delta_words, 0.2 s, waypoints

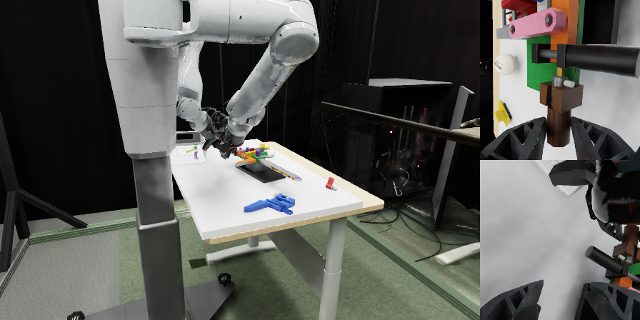R -38 342 1088, -24 75 62, 53 -43 73, 40. L -41 355 1215, 60 70 39, -59 72 -38, 18. Camera 422, 0 32 95, 100 0 0

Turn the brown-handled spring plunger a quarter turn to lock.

R open 1 L left 2 down 3 near 3 tipaway 1 tipright 1 close 18
